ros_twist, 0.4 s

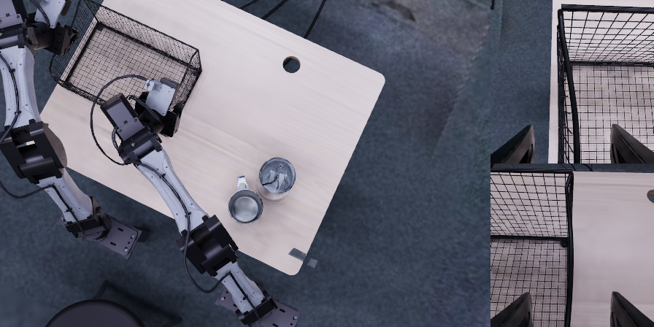R 355 178 180, 76 1 -65, 3 -100 2, 55. L 399 494 169, 54 -4 -84, 2 -100 6, 54. Camera 108 -142 1496, 14 7 -99, 44 -90 0

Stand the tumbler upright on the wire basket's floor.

right_twist: {linear: {x: -0.002, y: 0.001, z: 0.004}, angular: {x: 0.00, y: 0.01, z: 0.00}}
right_gripper: {position: 0.055}
left_twist: {linear: {x: -0.001, y: 0.001, z: 0.005}, angular: {x: 0.01, y: -0.01, z: 0.00}}
left_gripper: {position: 0.055}
